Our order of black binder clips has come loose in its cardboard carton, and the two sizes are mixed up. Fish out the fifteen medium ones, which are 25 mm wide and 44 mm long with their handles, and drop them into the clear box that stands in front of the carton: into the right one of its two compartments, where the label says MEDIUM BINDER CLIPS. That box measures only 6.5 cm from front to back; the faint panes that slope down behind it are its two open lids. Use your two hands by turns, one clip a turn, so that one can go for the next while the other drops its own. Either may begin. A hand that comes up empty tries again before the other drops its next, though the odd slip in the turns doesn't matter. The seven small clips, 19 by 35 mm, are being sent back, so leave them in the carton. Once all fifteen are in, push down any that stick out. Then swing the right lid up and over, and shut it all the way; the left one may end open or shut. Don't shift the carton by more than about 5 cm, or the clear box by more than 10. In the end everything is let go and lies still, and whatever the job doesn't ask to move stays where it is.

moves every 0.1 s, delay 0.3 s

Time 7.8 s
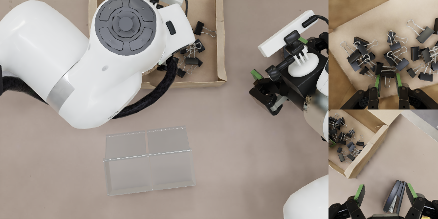C588 R551673279480585549577483561081e602563158 L493700279501600503596500471034e422579199

L501485500500498500475
L503473499501497500475
L508456496502491500490
L513449493502485500490
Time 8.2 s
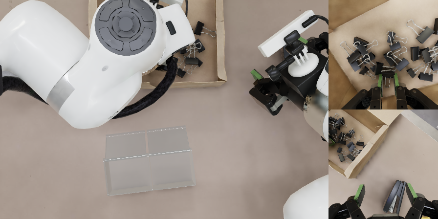C588 R551673279480585549577483561081e602563158 L494700280501600503596500472025e422578198

L515455493502483500490
L514466495503483500490
L510485498502488500490
L506494498501493501490
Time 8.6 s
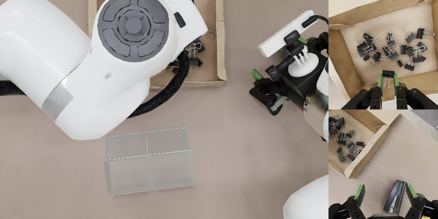C588 R551673279480585549577483561081e602563158 L497685279502600507599499484025e420575193

L501498500500497501490
hold
hold
hold
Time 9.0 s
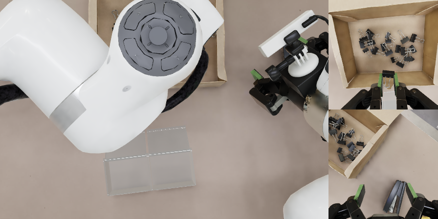C588 R551673279480585549577483561081e602563158 L501675277500600510600500503025e420574189

R500501502497499498460 L497499490501500499490
R500502503494498495460 L495499481
R500502509487497490460 L490500459503502497490
R501503512482496486468 L488501445503504495490
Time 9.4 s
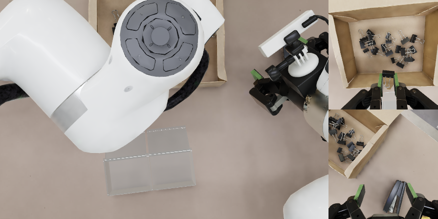C588 R551674279480585548577483562080e602563158 L501675277500599510600500503025e420573188

R491503515479495484477 L496507433504505494490
R480503515479495484486 L504512433504504494490
R457504512481497485495 L522519435504504494490
R442502512483498486500 L530521438504504494490
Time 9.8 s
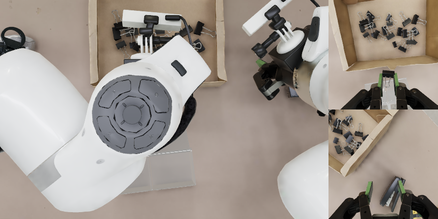C588 R551675281491595529571485569046e598564166 L498675260504599514600496499025e414568177

R431503507490498491500 L528516453503503496490
R432504506495500495500 L521511467502502497490
R434508502 L510504488
R433512500 L503503496
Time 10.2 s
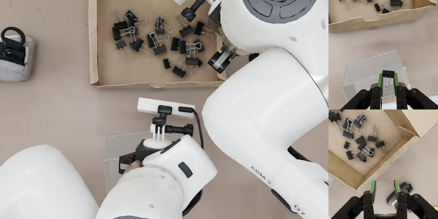C588 R532677285510599503565491576037e588570188 L507682233513597518599488492025e409565166

R438515502
R445515503
R466508502
R482505501
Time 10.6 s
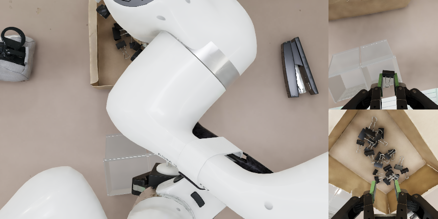C588 R504682285512599501564492576037e575580201 L511684227515597519599486491025e410565165

R498500502
hold
hold
hold
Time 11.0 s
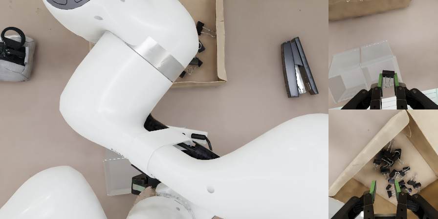C588 R491686286512599501564491576037e568588206 L511684227515597519599486491025e410565165

L500500500500500500514
L500500500500500500510
L498500498500500500510
L496500496
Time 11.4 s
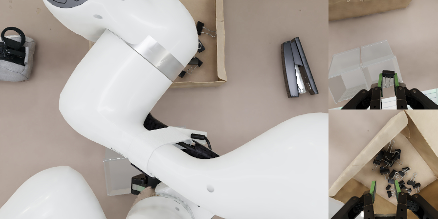C588 R491686286512599501564491576037e567588207 L511684227515597519599486491025e410565165

L477497483500501502500
L460494470499501503500
R500503500 L439481468499502504500
R501506500 L431470476499503503500
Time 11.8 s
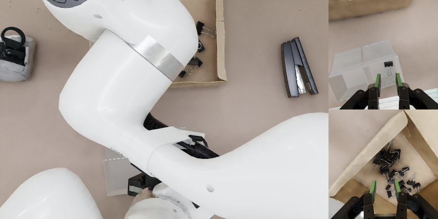C588 R491686286512599501564491576037e567588207 L509684226515597519599487491035e407565162

R502513500 L427470489498503504500
R502517501 L428476494498503504500
R503519502 L430489508499503504500
R503518502 L430496518499503504500
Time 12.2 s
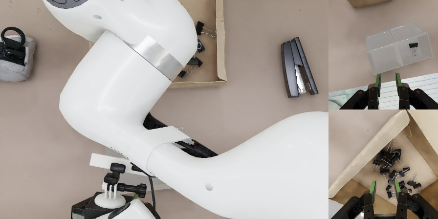C588 R491687286513599500564491576037e567589207 L484676217510598519599492487035e388567143

R502515501 L442501541499502504500
R501513500 L456500557499502503500
R501509500 L478500560
R501506501 L493501549
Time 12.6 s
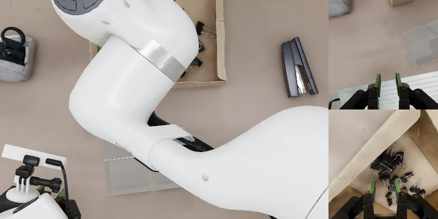C588 R492694286513599500564491576037e567590208 L455671222505598517599498484035e372574129

R501503501 L503499525
L501499511
hold
hold
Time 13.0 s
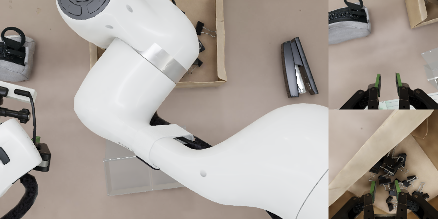C588 R492698286513599501564491576037e566591209 L446672243503599517598500482035e380569137

hold
hold
hold
hold
R500499500500500500463 L500500503
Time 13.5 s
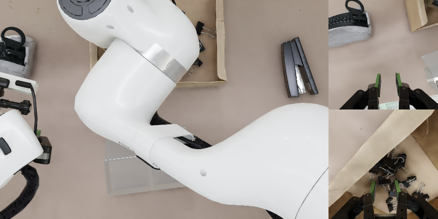C588 R492698287513599501565491576037e566591209 L446672245503599517598500482035e382568139

R500499500500500500463 L500500505
R500499499500500500467 L500500524
R500498499500500500475 L500500541
R501485498500504501475 L499501556
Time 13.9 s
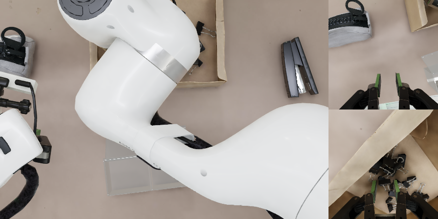C588 R492698287513599501565491576029e567591209 L446671245503599517598500482035e383568141

R502473496501507503475 L501501558
R511455489502517506490 L501499540
R518448483503527508490 L501499521
R523454481506531510490 L501499502
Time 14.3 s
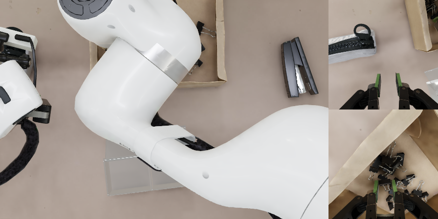C588 R492695287511599501567491573025e568588207 L446672262503599517598500482035e390565152

R524466480507531509490
R518487485506522506490
R511494491504513504490
R502500498501506502490
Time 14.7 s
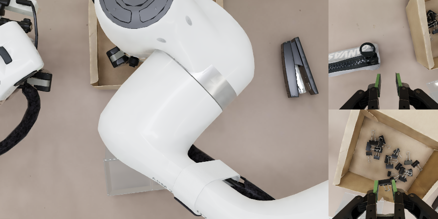C588 R500675281501600505591497541025e578575195 L446672271503598517598500482035e394564160

hold
R499498500
R499498500
hold
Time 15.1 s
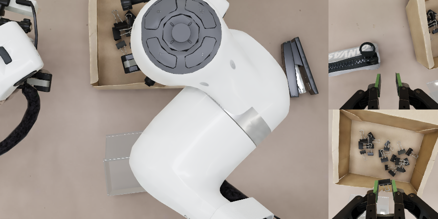C588 R504672277498599510597500525025e583570187 L446672271503599517598500482035e394564160

hold
hold
hold
R499500491499502500490 L500500503499494500500
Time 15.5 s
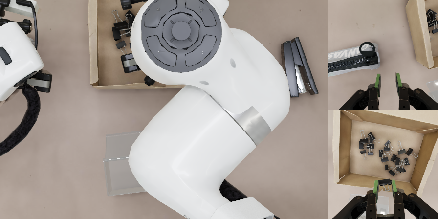C588 R504672277498599510597500525025e583570186 L446672271503599517598500482035e394564161

R499501481498504500490 L500501505498488500500
R499501457496507499490 L511503511495477499500
R500501440495509499490 L522505514494468498500
R500509429494511499490 L545506518493463497500
R501517429494512499490 L560505518493461496500
R501525435494511499490 L571507518494462495500
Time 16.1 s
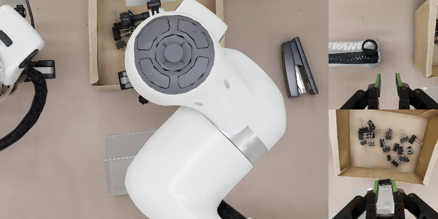C588 R503673266499600505598500517025e584569182 L449672273502599512600497508035e398565165

R499524441495510500490 L572509519495462495500
R500516462497506501490 L572515519496461494500
R501509480498503501490 L573520519497462493500
R501502495 L568521516499471495500
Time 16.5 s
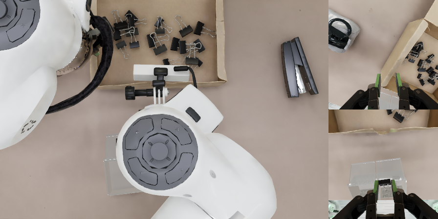C588 R502680237501600496600499501025e588565172 L474675279504600504579494562035e410569181

R501501498 L563520512500480496500
L541512507500490499500
L521508506
L503502504
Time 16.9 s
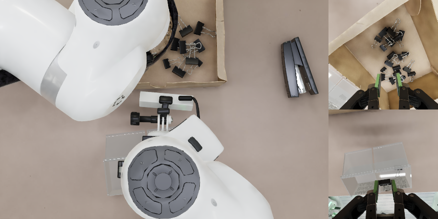C588 R502683229500600492600500497025e589565170 L503683284511599504540492591035e424577194

L500500502
hold
hold
hold
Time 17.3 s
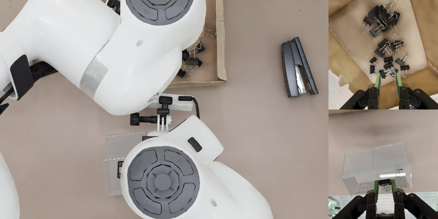C588 R502683229500600492600500497025e589565170 L512686285512599504535492593035e429581198

hold
hold
hold
hold
hold
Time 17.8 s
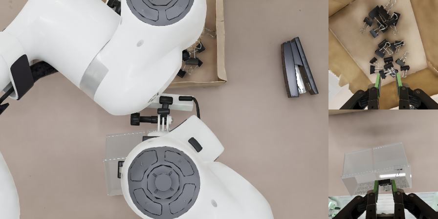C588 R502683229500600493600500497025e589565169 L512686286511599505535492593035e429581198

R500500500500500500514
R500500500500500500510
R502500500501500500510
R505500500
R523495500504497500500 L501506501
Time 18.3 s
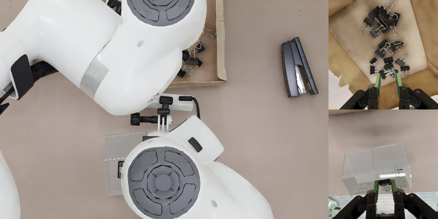C588 R502683229500600493600500497028e589565169 L512686286511599505535492593035e429581198

R540489501506494500500 L502513502
R560478501510493501500 L502518502
R567471500511491501500 L502518502500501499500
R568476510511491501500 L501515501
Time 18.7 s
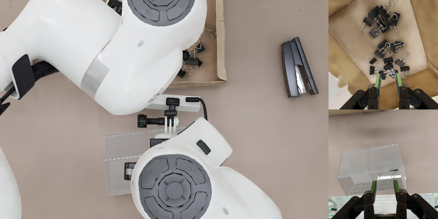C588 R508682229500600496600500500035e593564164 L512688286511599505535492593035e430582198

R564484519510492502500 L501515501
R543496536506494501500 L502512500
R526500544504496501500 L502509500
R507502533 L501504499
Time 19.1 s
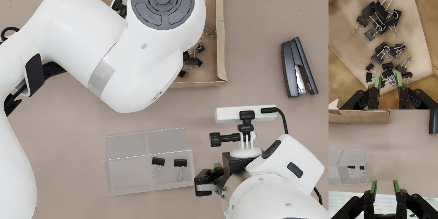C588 R532672230499599511599500511035e610565143 L512694287511599505536491593035e431584201

R501501518 L501502499
R497499501
R498499500
hold
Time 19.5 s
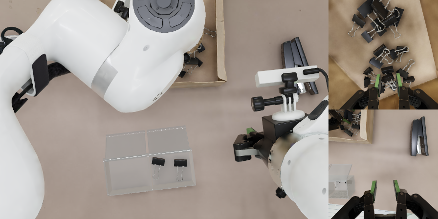C588 R545672246497598518599500516035e611565142 L513698287511599505536491593035e432586202

hold
R500500502 L500499500500500500465
R501500504 L500499500500500500465
R507500523 L499498500500500500468
